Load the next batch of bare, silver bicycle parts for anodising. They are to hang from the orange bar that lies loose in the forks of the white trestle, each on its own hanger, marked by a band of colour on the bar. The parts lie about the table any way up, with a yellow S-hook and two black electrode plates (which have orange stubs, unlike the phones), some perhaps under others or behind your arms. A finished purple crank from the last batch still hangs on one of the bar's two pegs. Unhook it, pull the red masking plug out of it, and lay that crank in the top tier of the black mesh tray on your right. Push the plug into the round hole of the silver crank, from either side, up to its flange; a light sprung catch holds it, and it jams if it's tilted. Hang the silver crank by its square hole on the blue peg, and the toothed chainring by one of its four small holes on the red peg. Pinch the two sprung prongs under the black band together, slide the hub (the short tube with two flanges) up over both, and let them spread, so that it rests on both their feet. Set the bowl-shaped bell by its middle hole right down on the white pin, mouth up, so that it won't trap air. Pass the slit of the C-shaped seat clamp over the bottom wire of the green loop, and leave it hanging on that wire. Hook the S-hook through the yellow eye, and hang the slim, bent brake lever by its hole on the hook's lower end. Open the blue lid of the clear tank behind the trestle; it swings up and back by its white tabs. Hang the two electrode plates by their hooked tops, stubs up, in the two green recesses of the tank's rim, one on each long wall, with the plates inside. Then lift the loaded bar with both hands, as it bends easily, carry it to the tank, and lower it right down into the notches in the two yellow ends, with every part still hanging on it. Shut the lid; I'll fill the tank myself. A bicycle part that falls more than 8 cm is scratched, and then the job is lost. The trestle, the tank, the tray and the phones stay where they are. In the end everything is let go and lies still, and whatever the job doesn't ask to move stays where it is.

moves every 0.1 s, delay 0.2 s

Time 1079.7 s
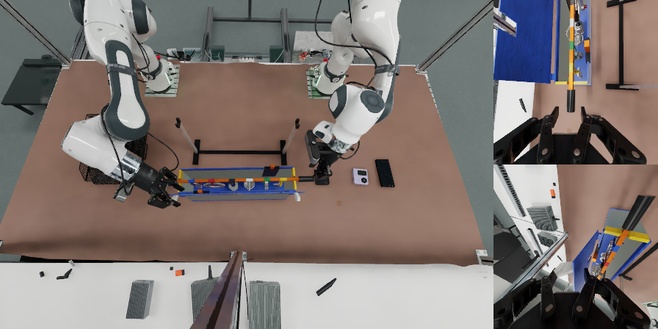C572 R438674277560572464502543590059e390612418 L564694301483595474501526596052e603598430

R498503524494498500495
R498501523494498500500
R499500523494498499495
R499499522494499499500
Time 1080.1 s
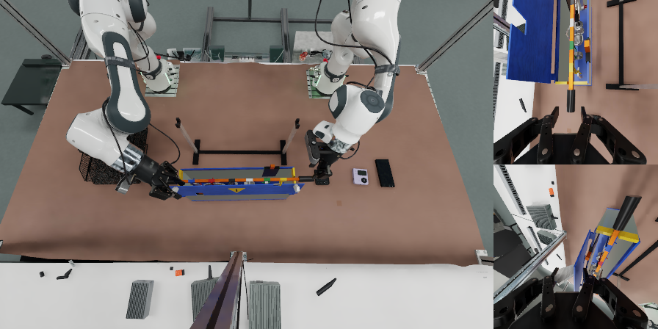C572 R437676283560571463501546589054e388607424 L564694301483595474501526596052e603598430

R499500522494499499495
R500500521494498499500
R500500521494498499495
R500500520494498498500
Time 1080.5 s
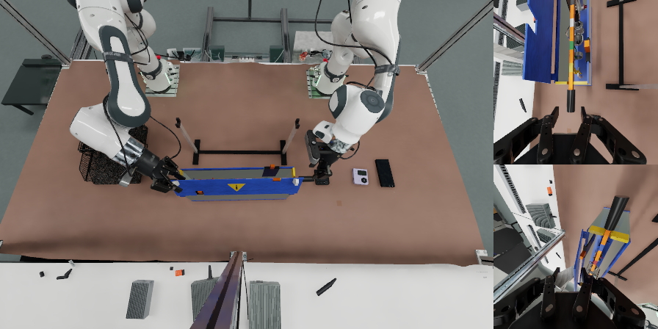C572 R437677288562569462501548588049e386603428 L564694301483595474501526596052e603598430

R500501520494498498500
R500501519494498499500
R500502519493499499500
R500501518492499499500
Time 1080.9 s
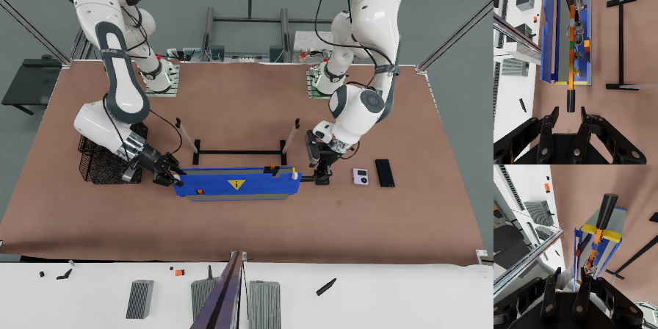C572 R437680294564566462501549587047e384601431 L564694301483595474501526596052e603598430

R500502518492498498500
R499502518492498498500
R498502517492498498495
R498503517491498499495
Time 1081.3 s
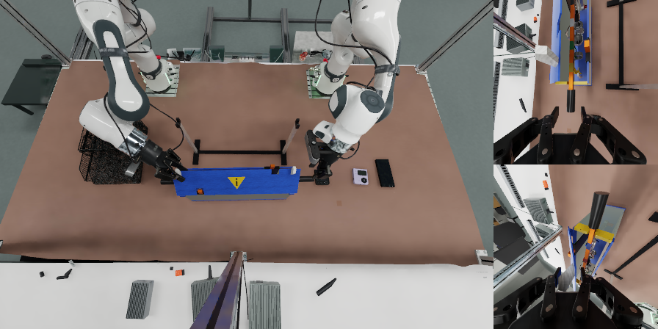C572 R437682298567563460501553585047e383599434 L564694301483595474501526596052e603598430

R498503516491498499494
R498503515491498499500
R498504514492498499500
R497504513492498499500
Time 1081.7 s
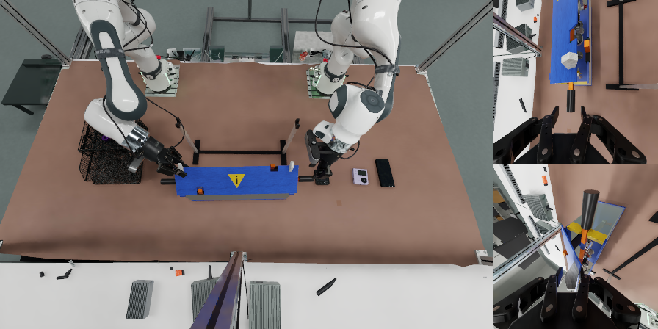C572 R437685303569559458501557582041e381597436 L564694301483595474501526596052e603598430

R497505512492498499500
R497506512492498498500
R497506511492498498500
R497506510492497498500
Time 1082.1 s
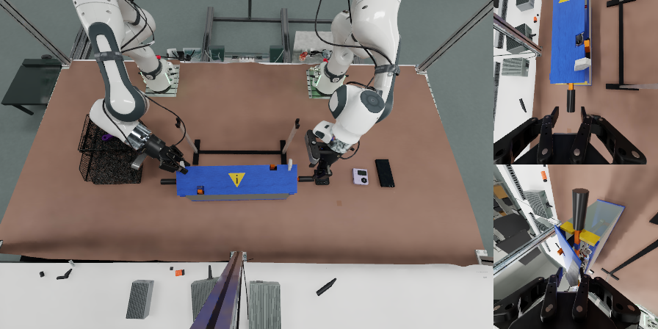C572 R437689307571555457501561579041e380597437 L564694301483595474501526596052e603598430

R498506509492497498500
R498506508493497498500
R497506506493497498495
R497506504494497498495
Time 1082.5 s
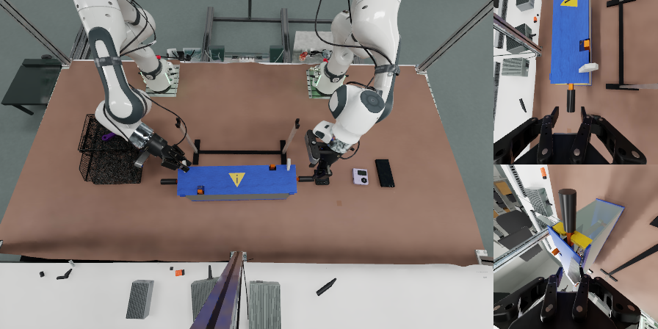C572 R437694310573552456501564577041e380597437 L564694301483595474501526596052e603598430

R497505502494497498495
R497505500494498499500
R498506498495498499500
R498508497495498500500
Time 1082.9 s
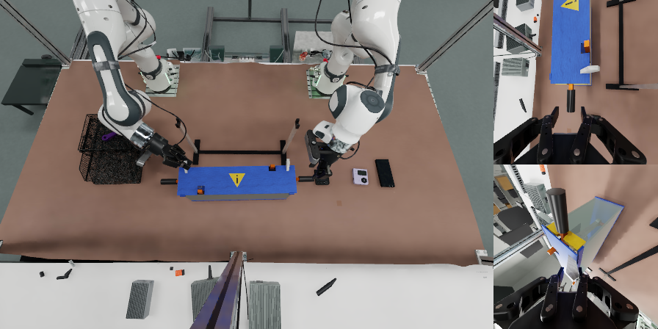C572 R437696312576548456501567575036e380597437 L564694301483595474501526596052e603598430

R499508496495498500500
R498507495496499501500
R499506494497499501500
R499504493497499501500
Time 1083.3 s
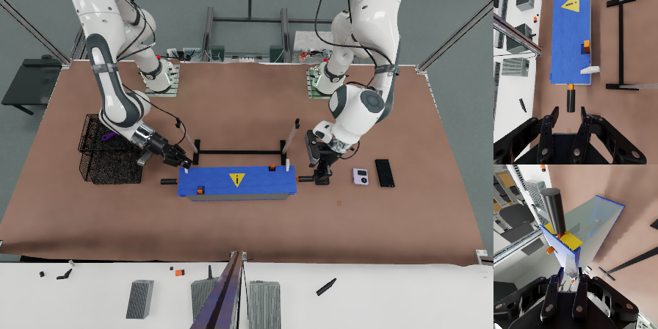C572 R437697313577546456501568573036e380597436 L564694301483595474501526596052e603598430

R499503493497499501500
R499503493497500501500
R498503493497500502500
R499503493497500501500
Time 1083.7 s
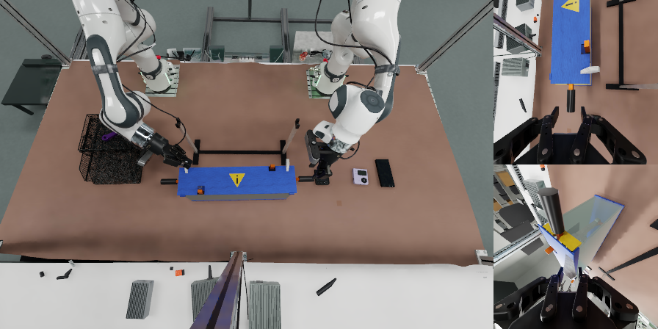C572 R437698313577546456501568573036e380597436 L564694301483595474501526596052e603598430

R499503494
R500501494
R501500495
R502499497
